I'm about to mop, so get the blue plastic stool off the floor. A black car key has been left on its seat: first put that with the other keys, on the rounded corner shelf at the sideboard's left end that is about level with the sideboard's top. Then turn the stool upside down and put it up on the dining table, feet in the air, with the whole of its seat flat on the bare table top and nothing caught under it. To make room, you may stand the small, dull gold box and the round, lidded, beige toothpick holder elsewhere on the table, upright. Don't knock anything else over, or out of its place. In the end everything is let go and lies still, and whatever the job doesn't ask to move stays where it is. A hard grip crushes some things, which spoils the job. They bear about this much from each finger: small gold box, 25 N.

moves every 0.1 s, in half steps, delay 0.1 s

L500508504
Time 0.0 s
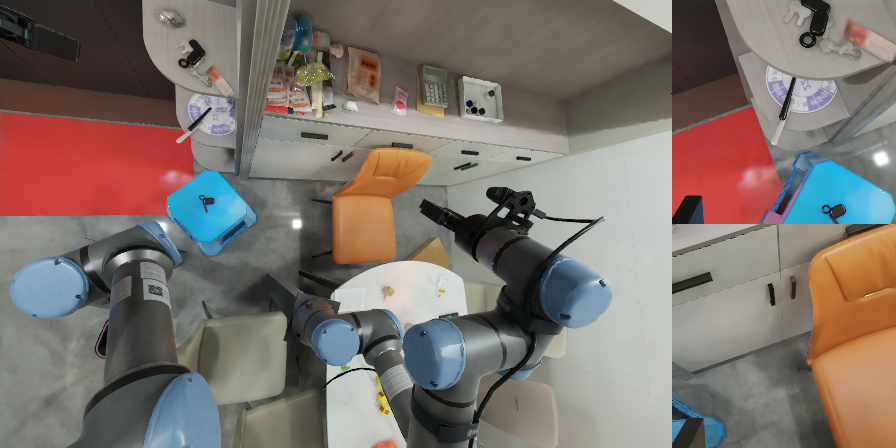C568 R610614271514588546596501471087 L438616325516589543595497470088

L501528518498504501500
L503560537494508501500
L510594557489512502500
L520628567486514504500
L534660568484518505500
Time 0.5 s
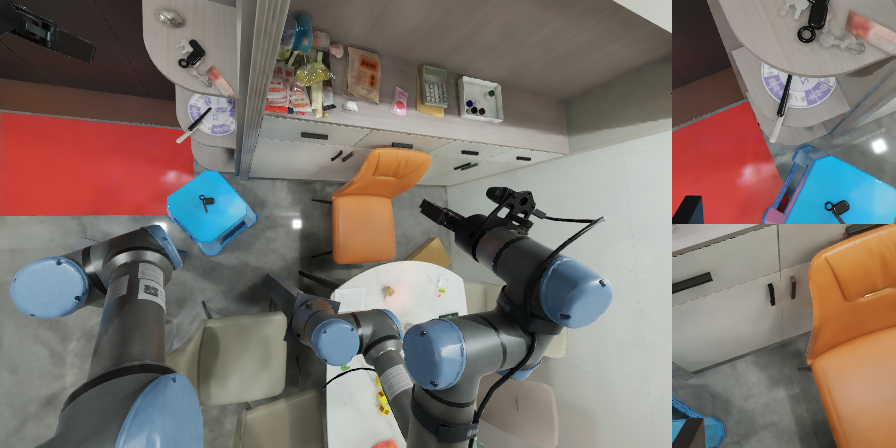C568 R610614271514588546596501471087 L439628332518590539594497465088

L552688558483520507500
L568708542482522508500
L583722519483524510500
L593730493481526511500
L598728462484526512500
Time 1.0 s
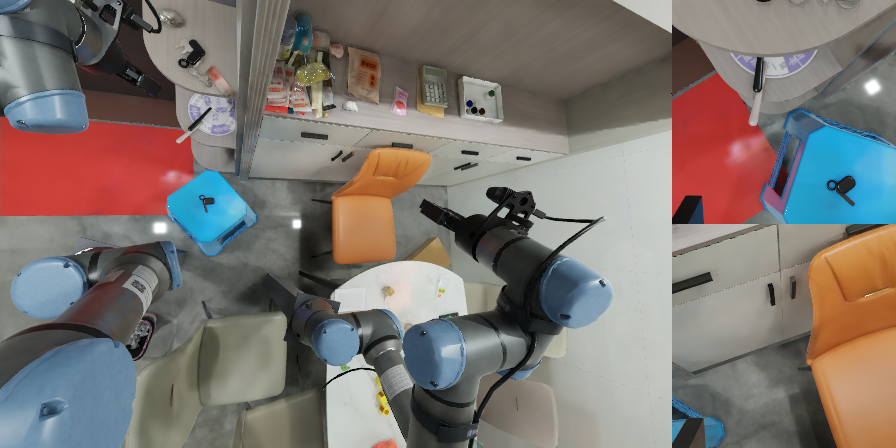C568 R610614271514588546596501471087 L453673342517596523586497450088

L594718435483524514500
L585702412485524513500
L572680396486524515500
L559654390489522513500
L544626392491520512500
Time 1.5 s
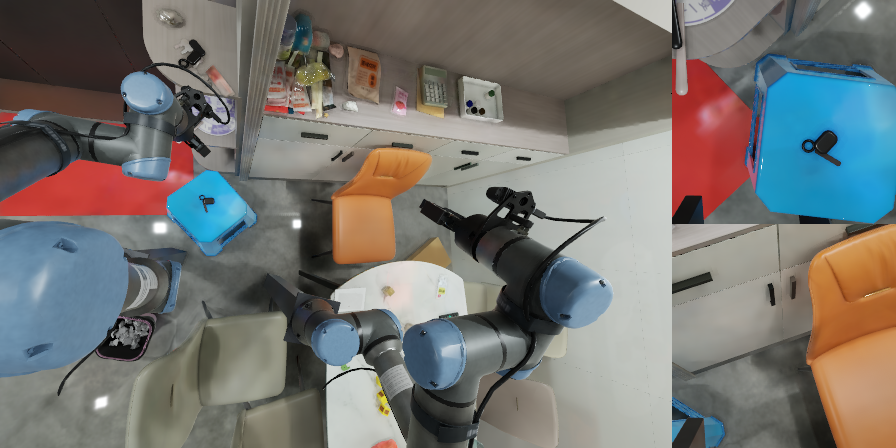C568 R610614271514588546596501471087 L472719325510599509575498434088

L530598404493516508500
L517568426495512507500
L508540454497506506500
L502518480
L501506495
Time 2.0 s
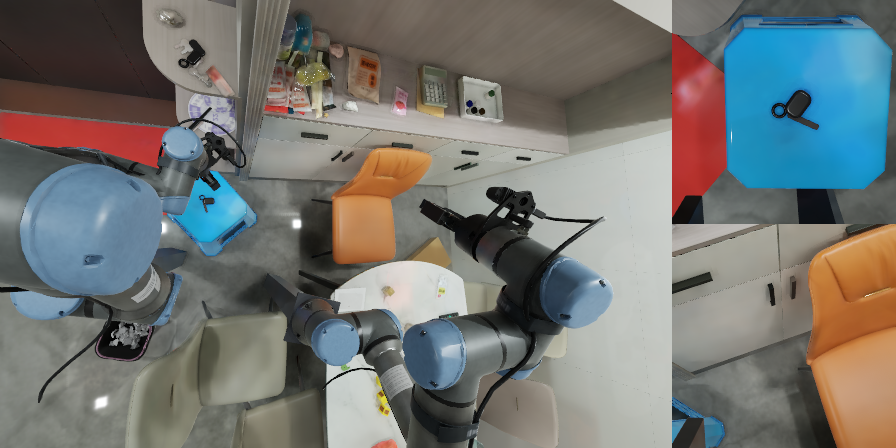C568 R610614271514588546596501471087 L478737308504600504568500427088

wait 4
L500504504500502500500
L503516512501504497500
L506536527501510497500
L509560539501514497500
L509582548501520497500
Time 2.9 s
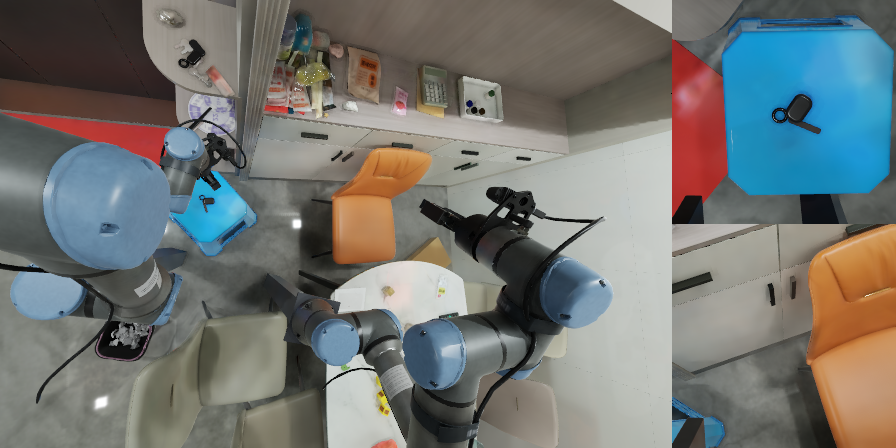C568 R610614271514588546596501471087 L478742310505600503565499424088

L508602551500522496500
L506622547500526496500
L505642541500528496500
L502658527501530495500
L498668513503530494500
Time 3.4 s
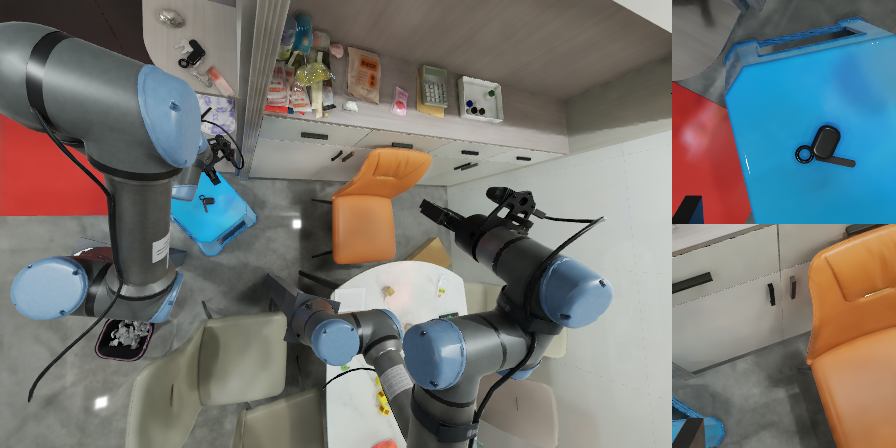C568 R610614271514588546596501471087 L480768320508600502549498413088

L494672494503530494500
L492672477503530494500
L490666462501528495500
L489656449501526495500
L490640439501524495500
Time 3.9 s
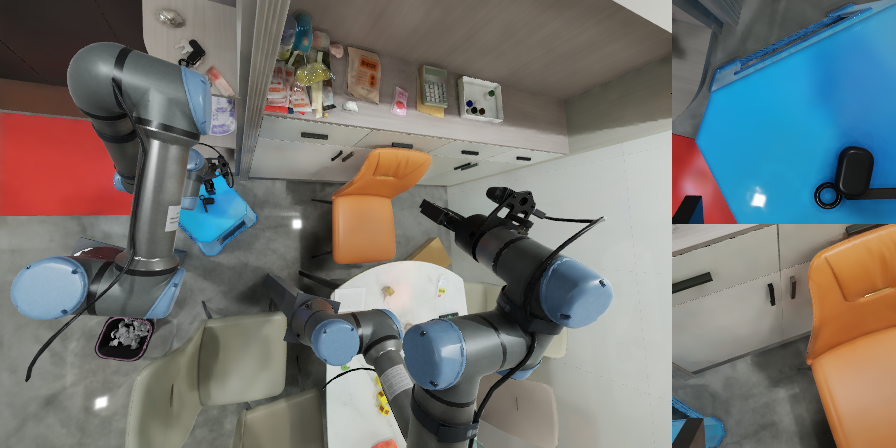C568 R610614271514588546596501471087 L478807317514599502528498404087

L491620436504522495500
L491596440504518495500
L494570453502514496500
L495542468501508497500
L499518487
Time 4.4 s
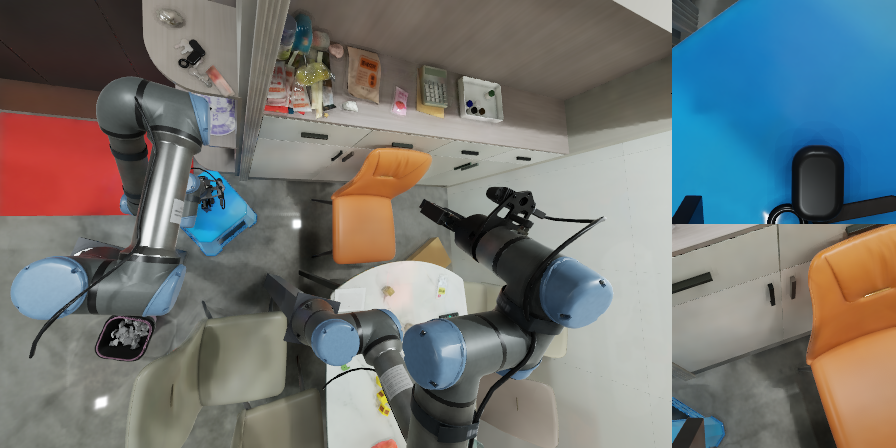C568 R610614271514588546596501471087 L477830304517598502513500401087

L499504498
hold
hold
hold
L500512500500500500472
L499524498500500500472
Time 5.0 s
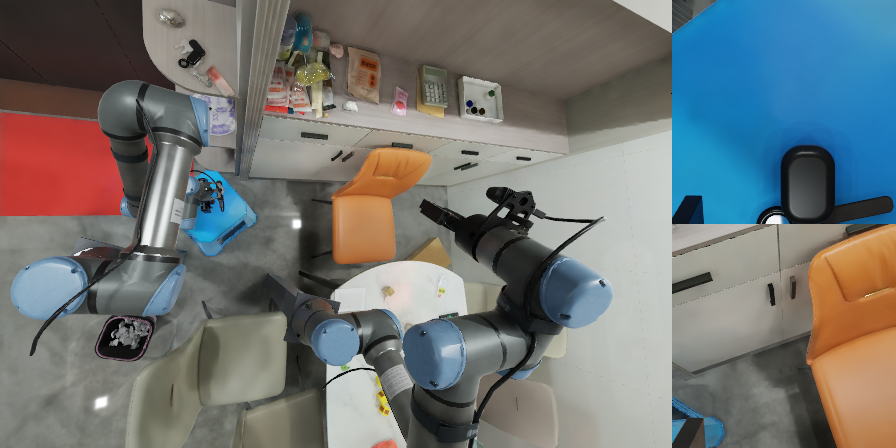C568 R610614271514588546596501471087 L476831303518598502512500401087

L498534497500500500473
L497534495500500500488
L498528497
L498528497
L499530498
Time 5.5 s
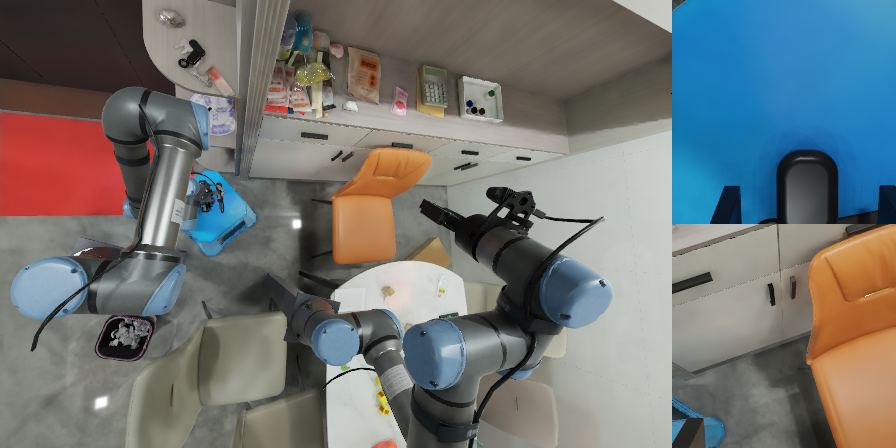C568 R610614271514588546596501471087 L476838302518598502512500401060

L499534498
L499534498
L499528498
L499524498
L499522498
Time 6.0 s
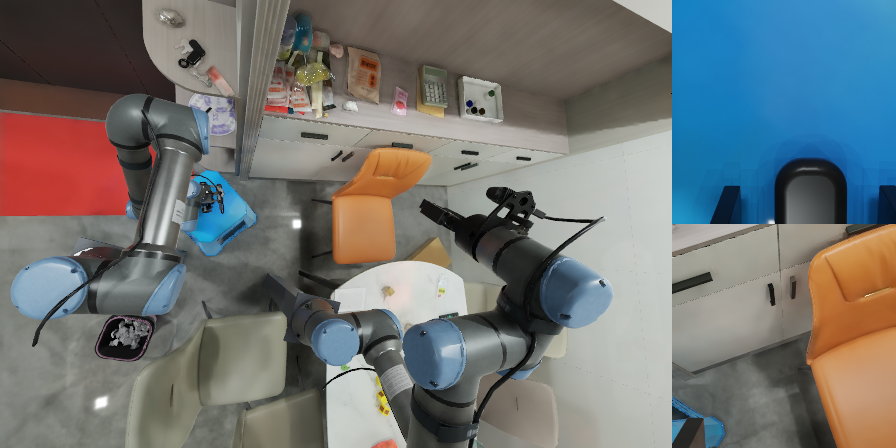C568 R610614271514588546596501471087 L476845302518598502512500401060

L499518498
L499512498
L500504500498500501460
L500500500498500501460
L500498500500498500460
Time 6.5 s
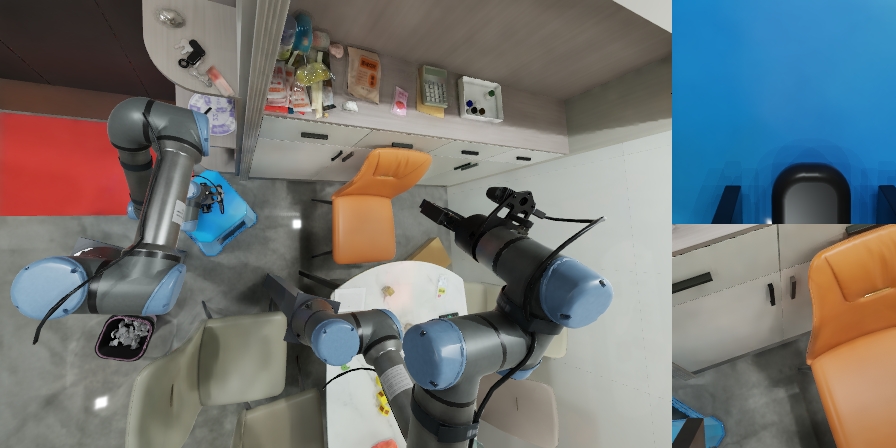C568 R610614271514588546596501471087 L476848302517598502512499401051

L501496502502500499460
L500498500500500500466
L499498498498500501466
L499486498498500501466
L500474500
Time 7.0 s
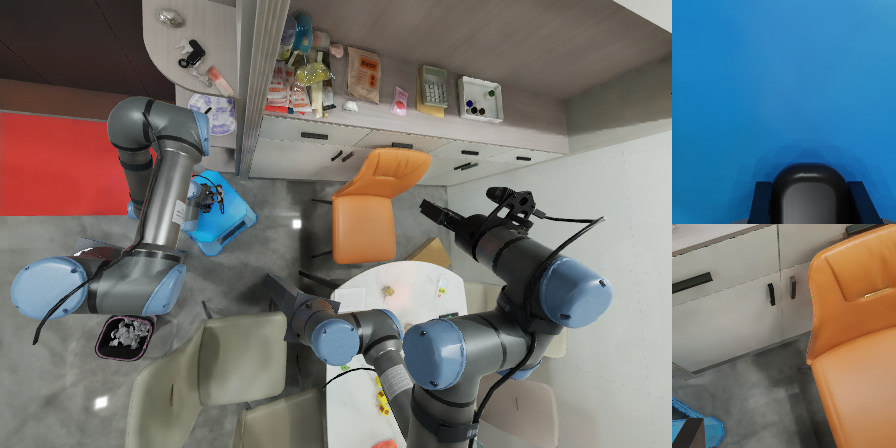C568 R610614271514588546596501471087 L476847302517598502513499401033

L500438500
L501410502
L501428502
L501468502
hold
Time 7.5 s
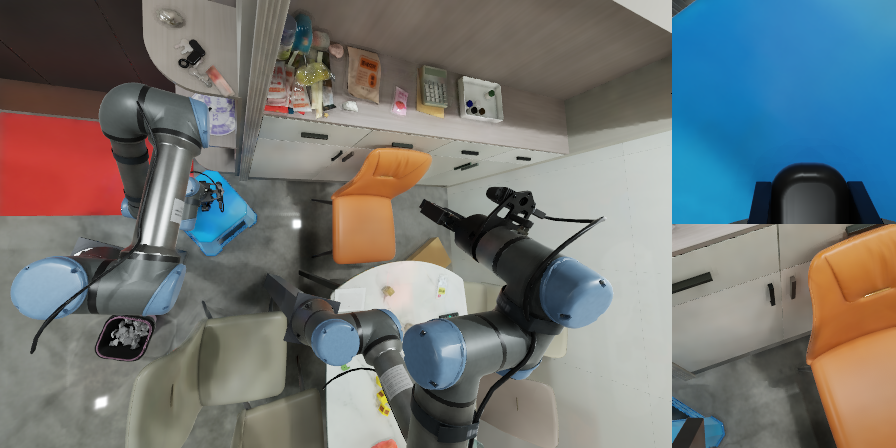C568 R610614271514588546596501471087 L476834302517598501512499401033

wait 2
L498456504500498500490
L497410506
L495376512
L495376512503498501490
L495378512
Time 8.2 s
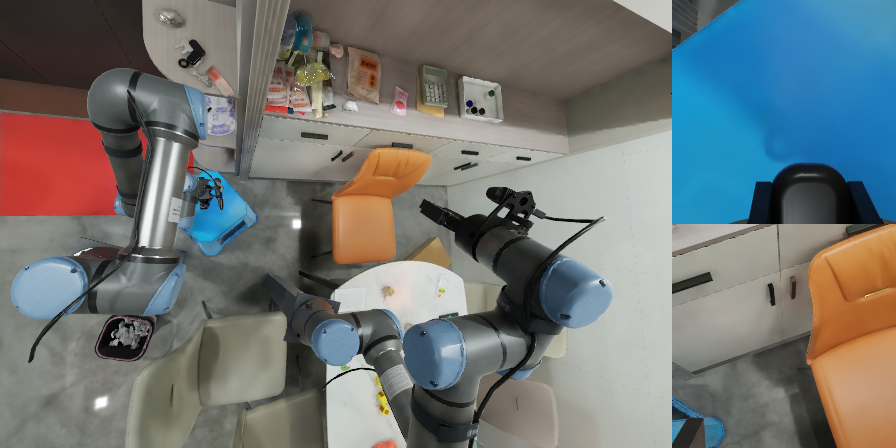C568 R610614271514588546596501471087 L475818303517598502513499401033

L494376510500496500490
L494378513
L494376513500496500490
L494378517
L492378518500496500490
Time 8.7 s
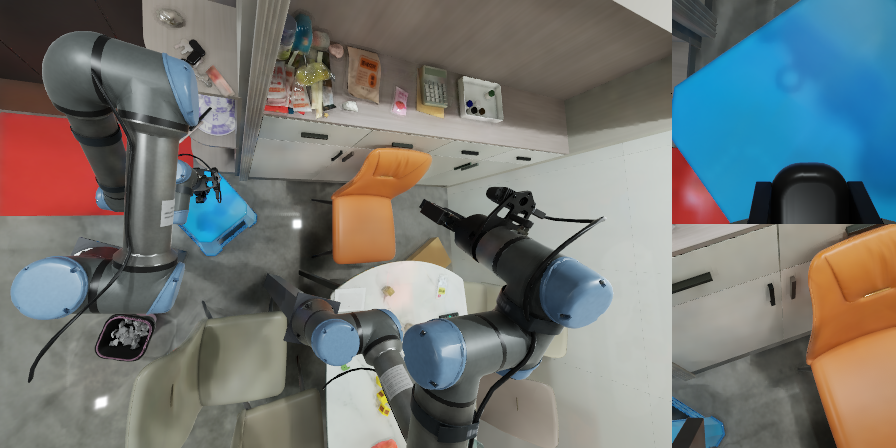C568 R610614271514588546596501471087 L474790306517599503516500401033

L490380522
L488380523500496500490
L488380528
L486380529502496499490
L484380532
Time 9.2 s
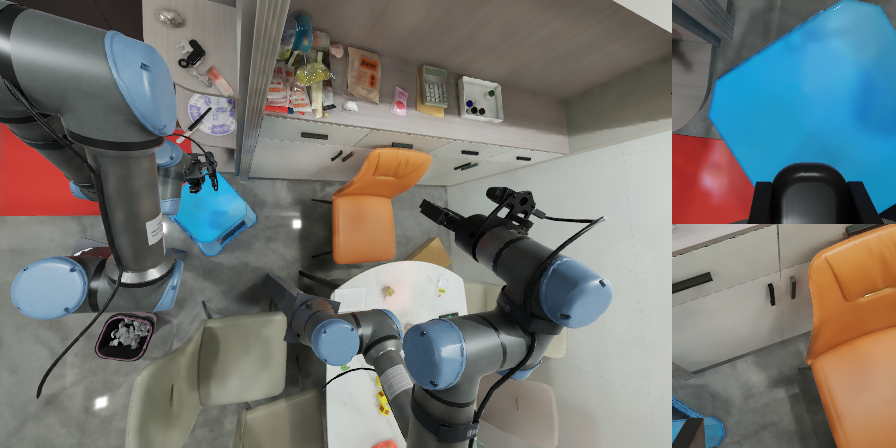C568 R610614271514588546596501471087 L472763311517599503518500402033

L484382532500496500490
L483382535
L481382539500496500490
L479382540500496500490
L480384541500494500490
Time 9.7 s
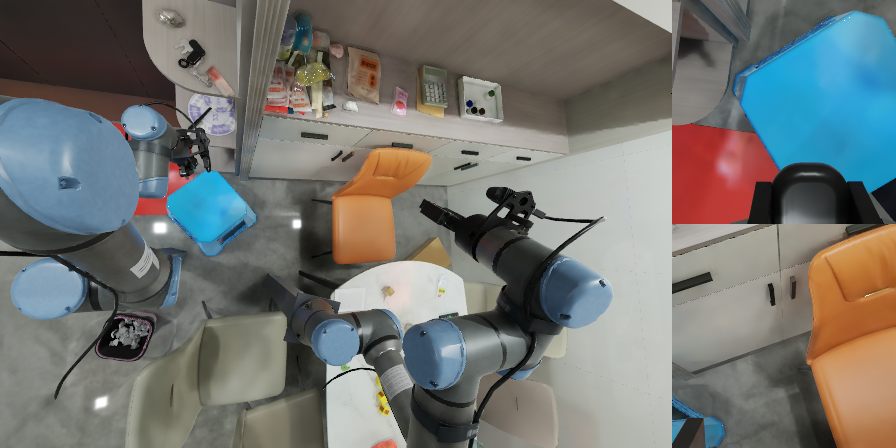C568 R610614271514588546596501471087 L468736318517598503521500402033

L480384541
L478384542503496501490
L478384542
L478384542500496500490
L478384542500496500490
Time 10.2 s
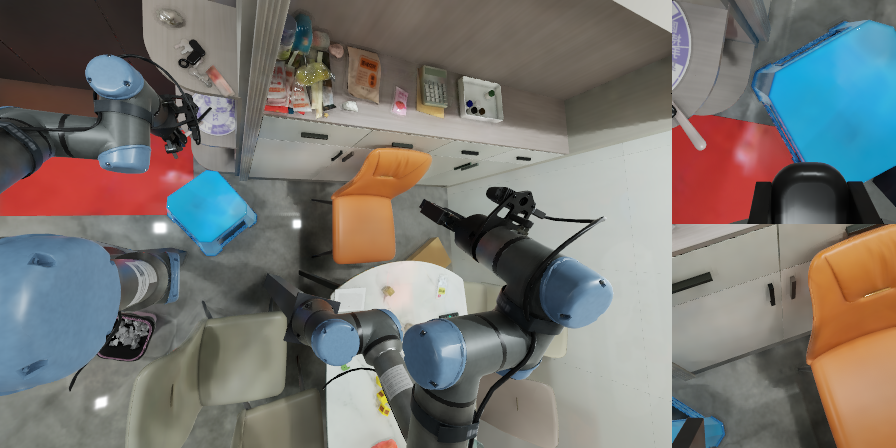C568 R610614271514588546596501471087 L464710327517598504524500403033

L480384541
L487426526
L494468513
hold
hold
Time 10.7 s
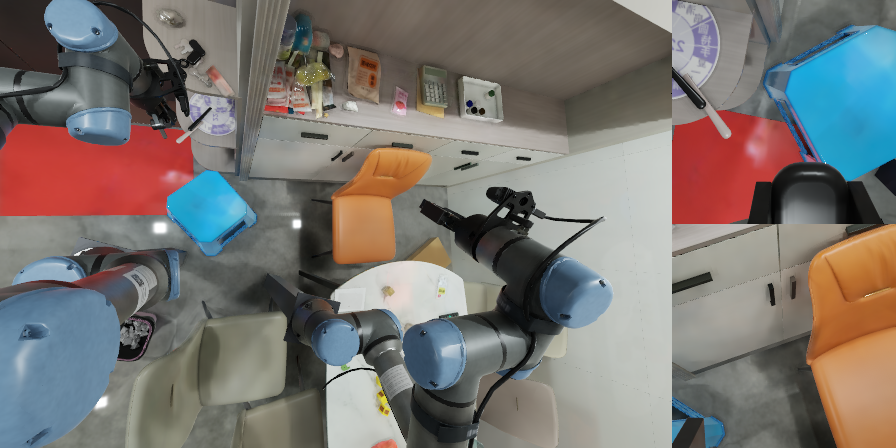C568 R610614271514588546596501471087 L460693333517598505525500403033

hold
L499498514
L493492552
L486484607500504500490
L479482655500508500490
L475490685500512500490
L472502696500512500490
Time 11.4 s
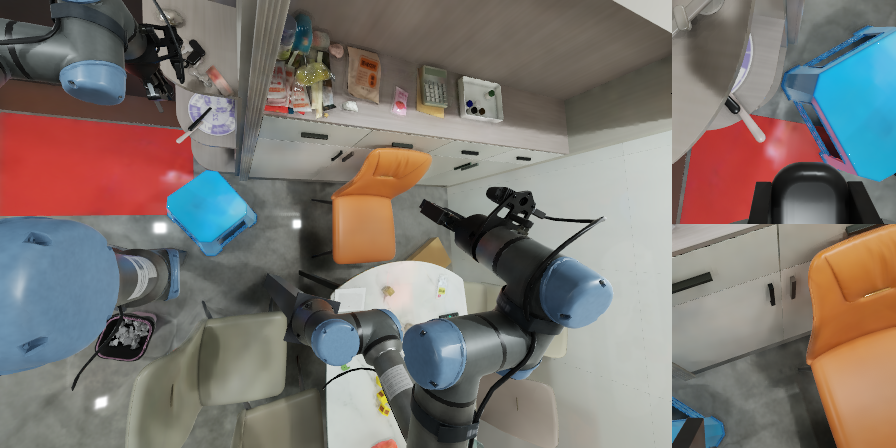C568 R610614271514588546596501471087 L458690354517598504522501402033

L471516690497512499490
L470526669497510499490
L477528633499508498490
L484522585
L493510536
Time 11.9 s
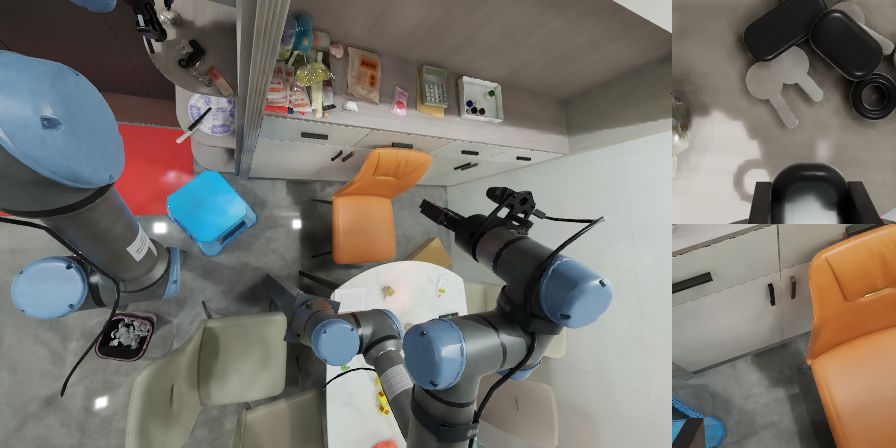C568 R610614271514588546596501471087 L452694392517598502514500401033

L498504508
hold
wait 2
L500512500
L500524500
L500534500
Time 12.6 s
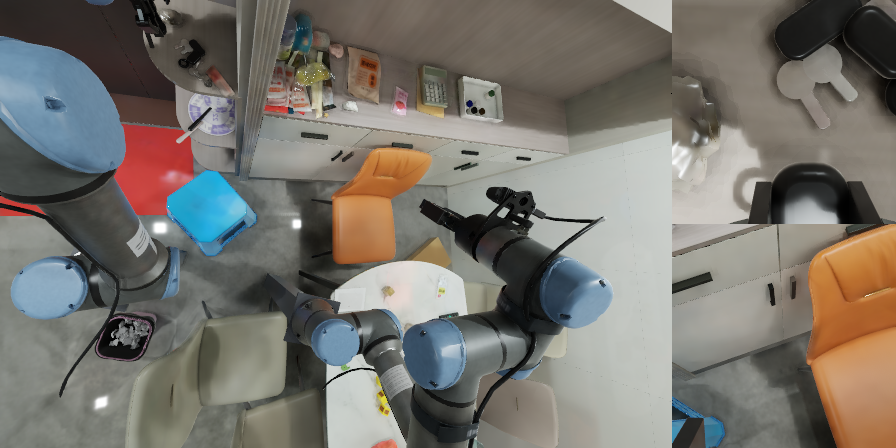C568 R610614271514588546596501471087 L451696395518598502514500401033

L500534500499500503490
L500534500
L500526500
L500522500
L500520500
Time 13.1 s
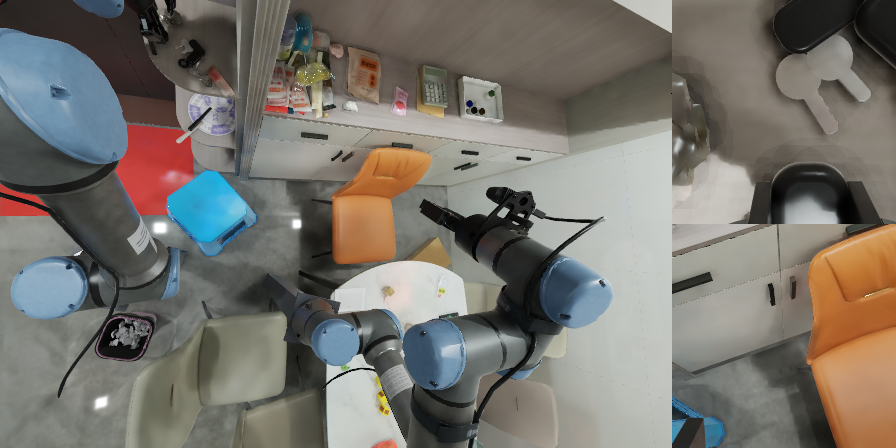C568 R610614271514588546596501471087 L451703395517599502514500401033

L500518500
L500512500
L500506500500500500517
L502504499500500500516
L502502499500500500516
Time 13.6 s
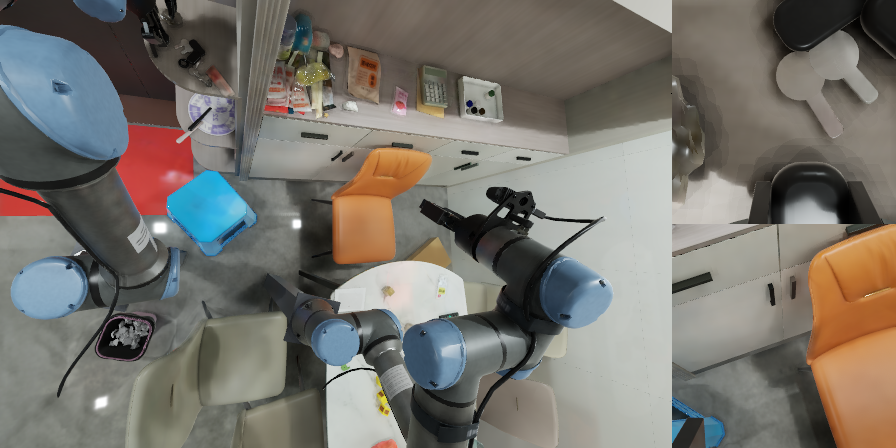C568 R610614271514588546596501471087 L451705395517599502514500401036

L500500500500500500511
L500486500
L500472500
L501446502
L501428502
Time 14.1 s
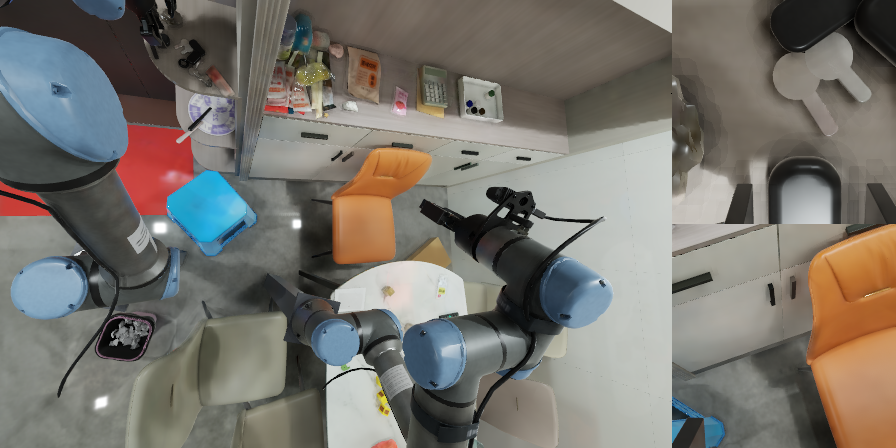C568 R610614271514588546596501471087 L451703395517599502514499401049

L501418502
L501418502
L499448503
L501474502
hold
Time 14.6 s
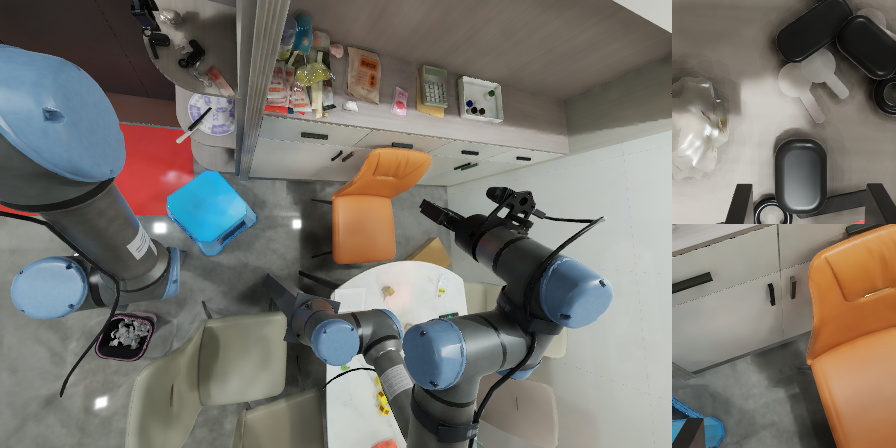C568 R610614271514588546596501471087 L451688395517599502514499401049

hold
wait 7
R505506504
R523526517496506500500
R551560533490512499500
R585596543486518499500
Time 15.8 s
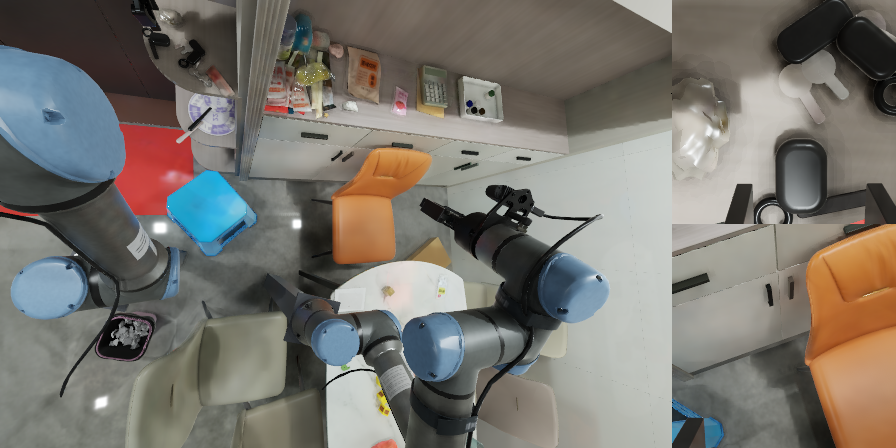C568 R613617273515588545595500469087 L451688395517599502514500401049

R617630543484520500500
R648664528480524502500
R674698502479528503500
R689724460476532507500
R694746416478534510500
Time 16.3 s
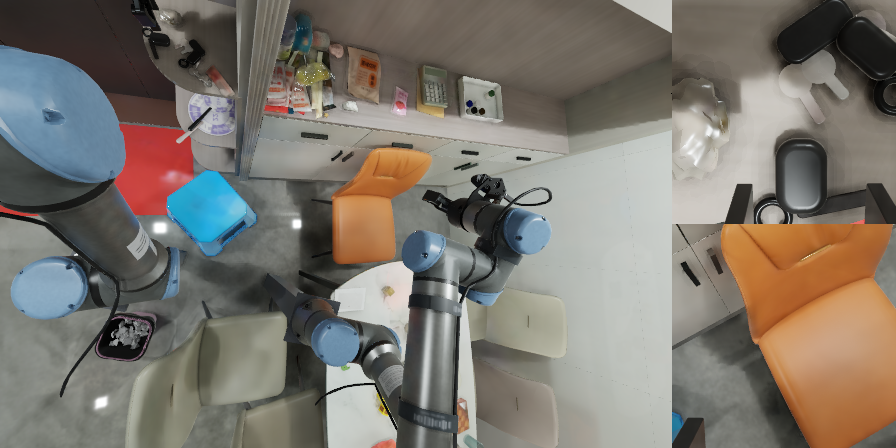C568 R643651278521594528588495452087 L451688395517599502514500401049

R621662430486522508500
R610668402486522508500
R606690363485526511500
R593670373486522512500
R564662359489522513500
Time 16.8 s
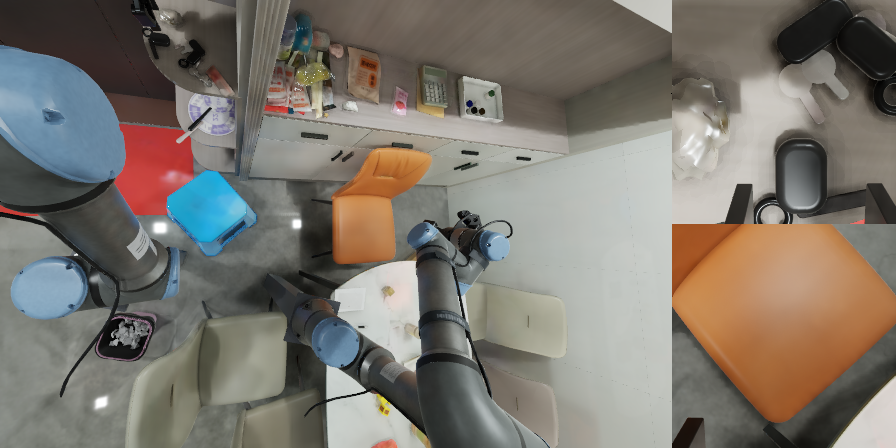C568 R675696255517598511576494435087 L451688395517599502514500401049

R548672334490524515500
R538654349491522512500
R511634355494518513500
R493632347495520512500
R476666302494526517500
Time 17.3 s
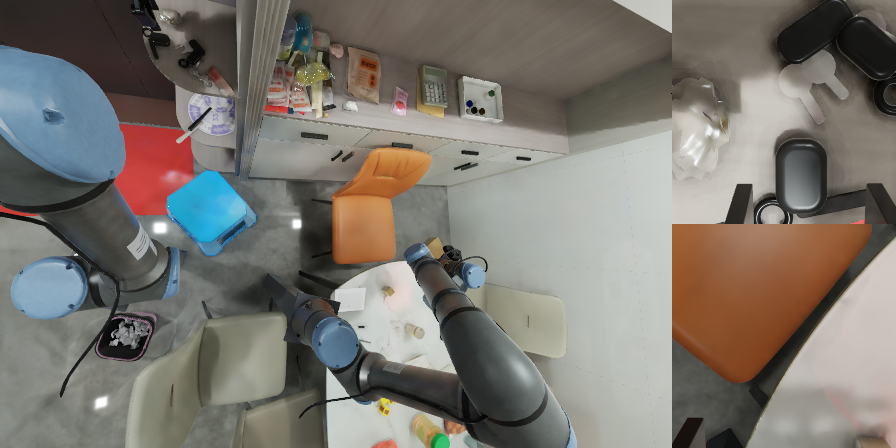C568 R683729223509600503565497424087 L451688395517599502514500401049

R461628340496522514500
R460592382497514511500
R473554428500510507500
R488524470
R496506493
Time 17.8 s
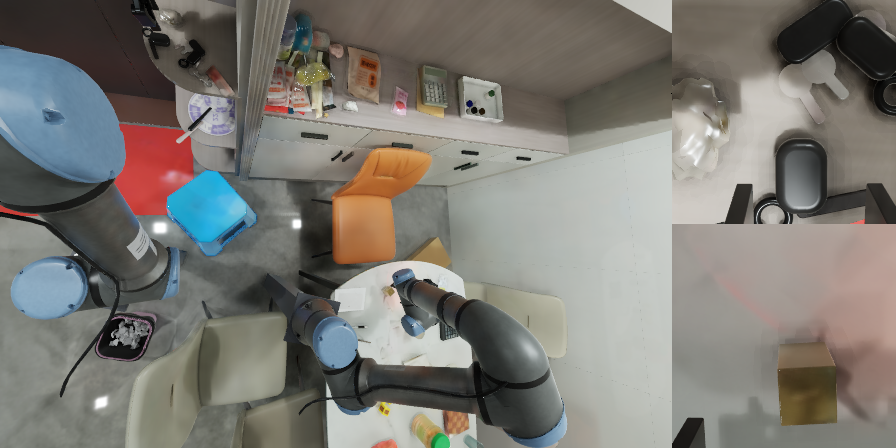C568 R676753194500600500554500416087 L451688395517599502514500401049

hold
hold
hold
R501512502500498500473
R501524502500496500473
R504534502500494500474
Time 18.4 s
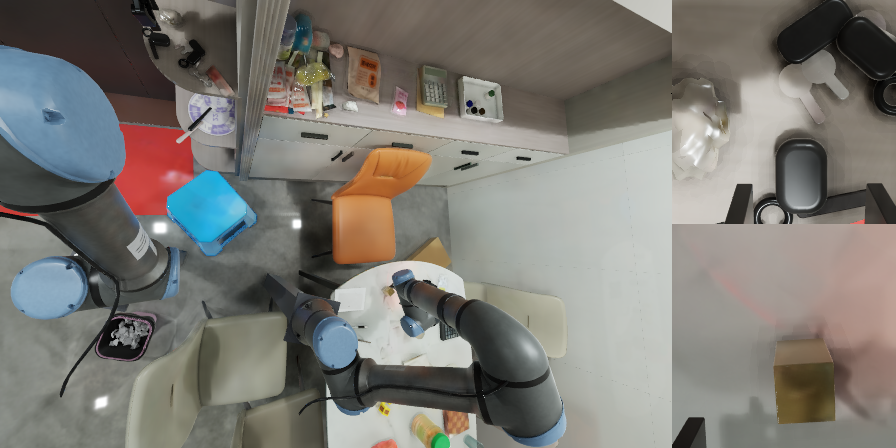C568 R676754193500600500554500416078 L451688395517599502514500401049

R504532502500494500491
R505532504499494498500
R504532502499494498500
R504524502
R503524501
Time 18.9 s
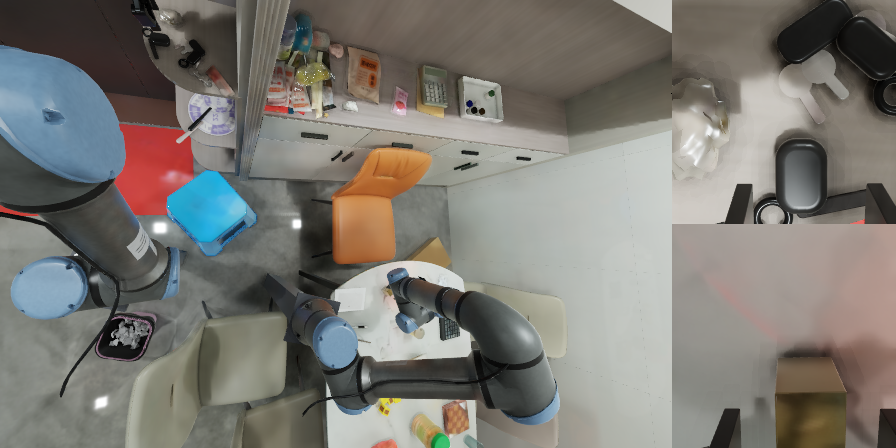C568 R677762194500600500558500419060 L451688395517599502514500401049

R502526499
R502534499
R502532499
R503532498
R502532496
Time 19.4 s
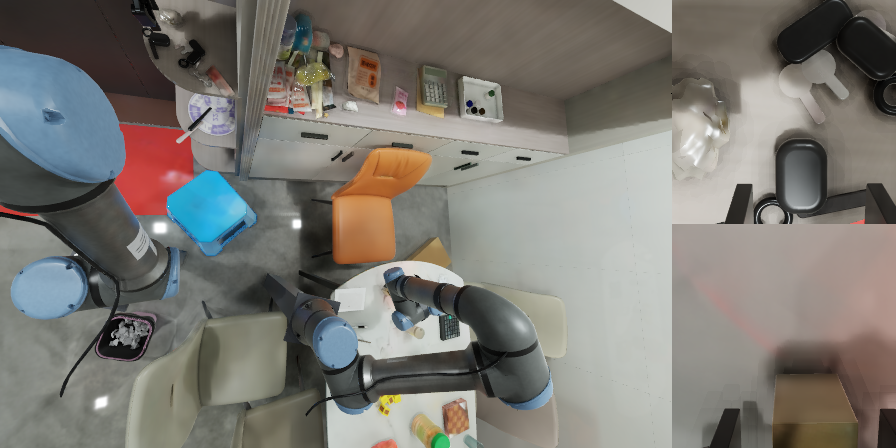C568 R677768194500600500559500419060 L451688395517599502514500401049

R501524497
R505516493
R509510488
R513508483
R512504481
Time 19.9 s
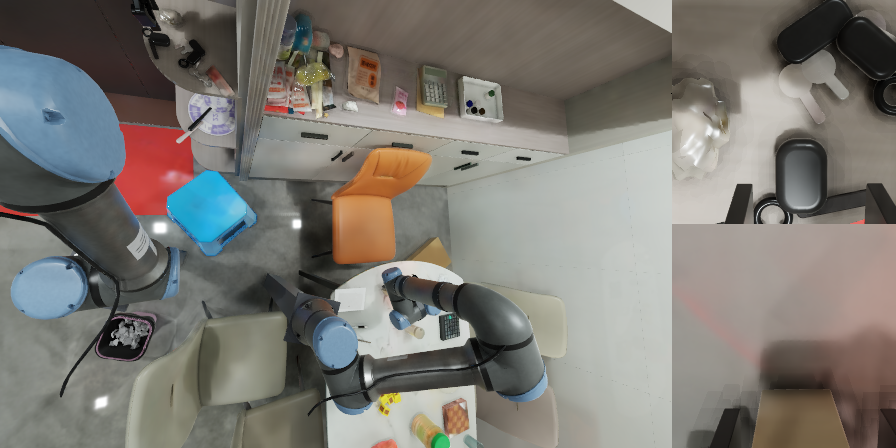C568 R678772192500600500559500419060 L451688395517599502514500401049

R515502478500506500500
R516500472500514500500
R516500472500520500500
R512500477501516502500
R512500477500518500500
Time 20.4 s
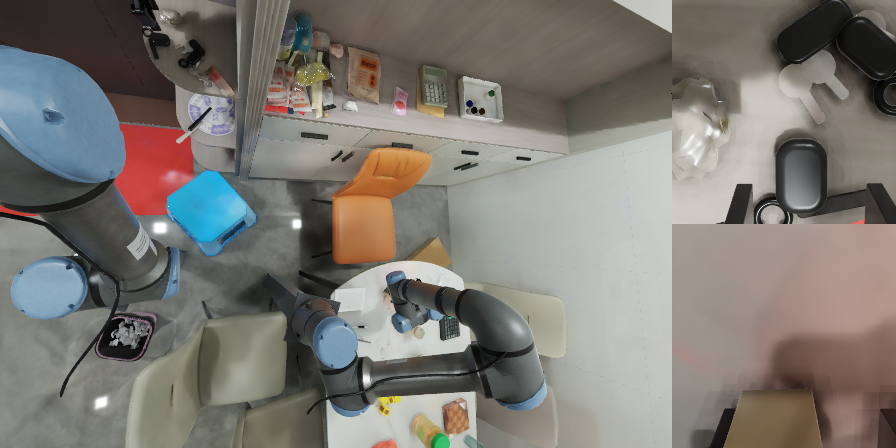C568 R681773187500600500552500414060 L451688395517599502514500401049

R512500472500520500500
R514500469500526500500
R509500476500520500500
R508500477500520500500
R506500474500522500500
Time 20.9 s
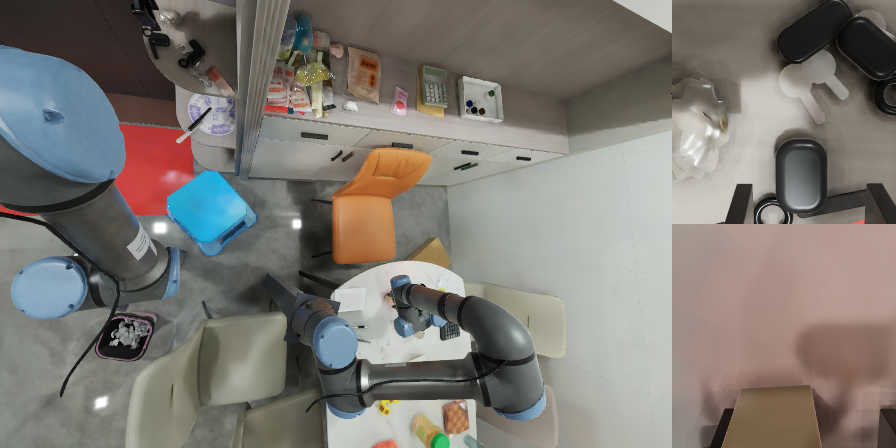C568 R684773182500600500537500407060 L451688395517599502514500401049

R508500465500526500500
R504500475500520500500
R504502475500520500500
R503502473498522501500
R503502466498526501500
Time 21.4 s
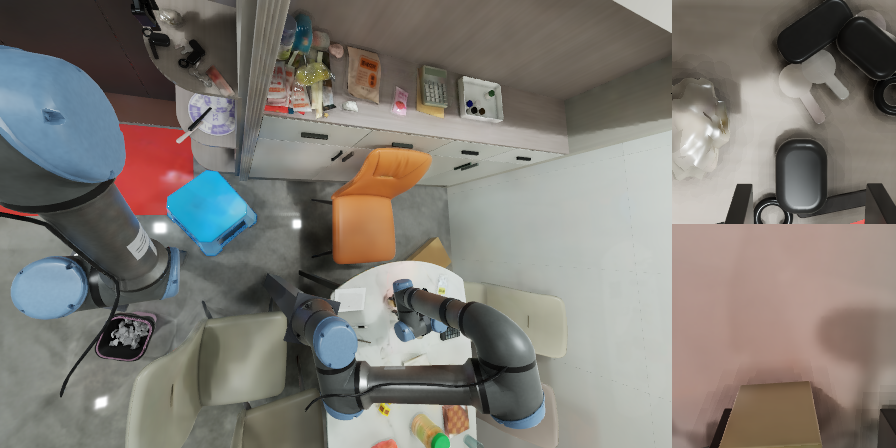C568 R685773176500600500521500402060 L451688395517599502514500401049

R501500474500518500500
R503498473500514500500
R503500473500510500500
R502500467500510500500
R503500473500508500500
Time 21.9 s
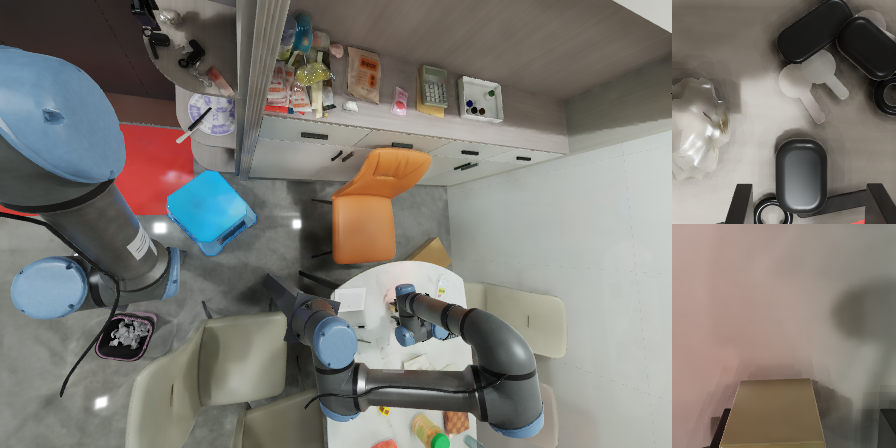C568 R685773169500600500508500400060 L451688395517599502514500401049

R502500471
R502500471
R501500465
R502500471
R502500471
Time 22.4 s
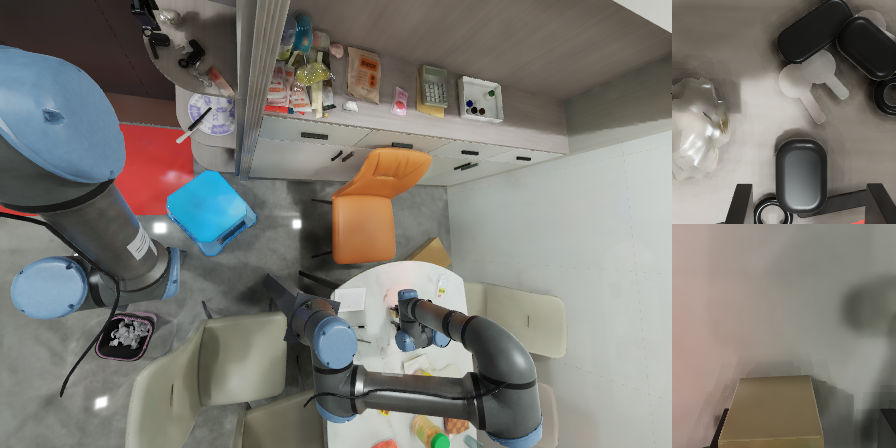C568 R685773163500600500505500400060 L451688395517599502514500401049

R503500468
R502500467
R502500471
R502502471
R503502468
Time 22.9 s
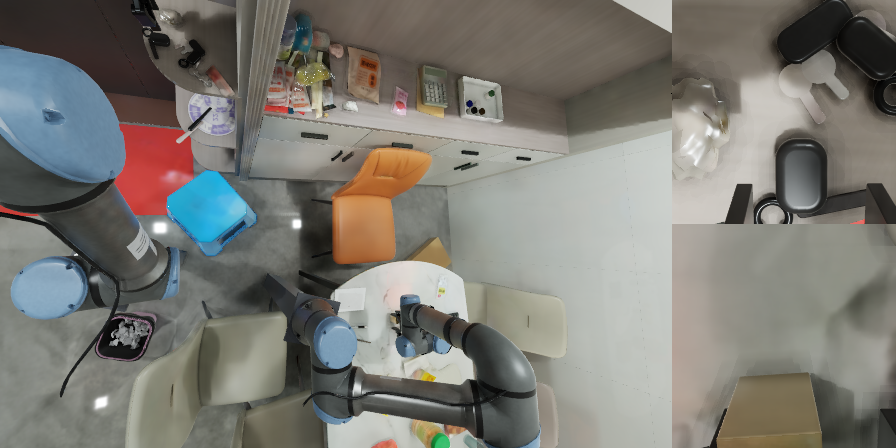C568 R686773156500600500505500400060 L451688395517599502514500401049

R501502465
R501500469
R501500469
R503500468
R502500467
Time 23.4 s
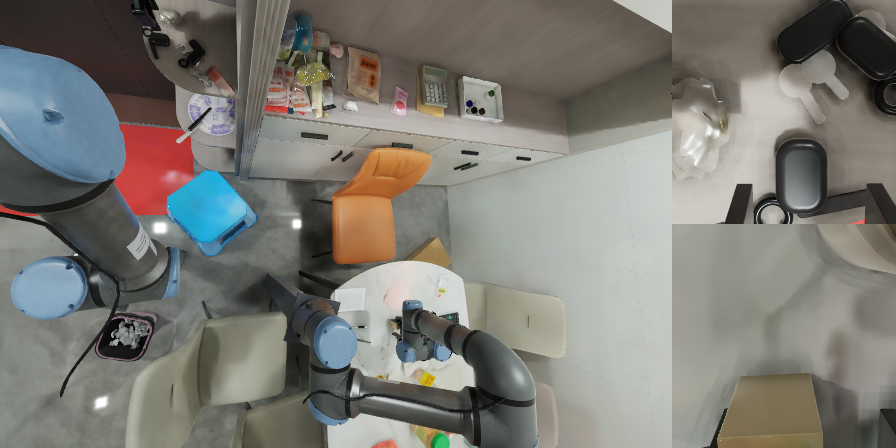C568 R686773149500600500505500400060 L451688395517599502514500401050

R502500471
R502500471
R501502469
R501502465
R501502469
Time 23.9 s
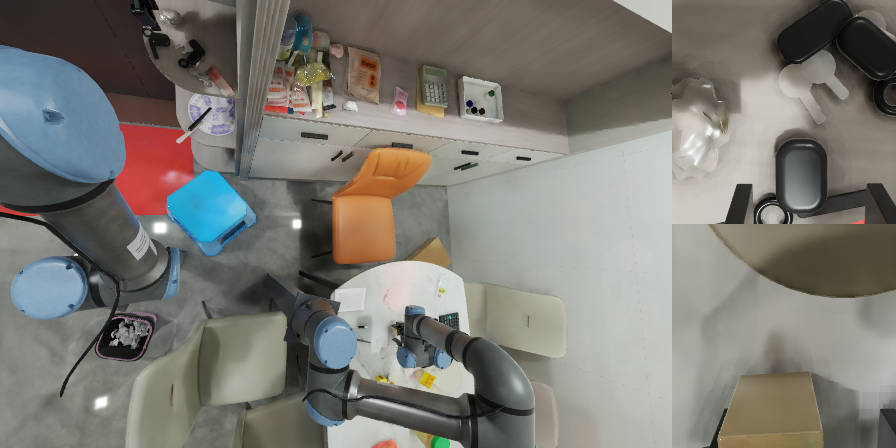C568 R687773142500600500505500400060 L451688395517599502514500401050

R502500471
R501500469
R502500467
R501500469
R502500471
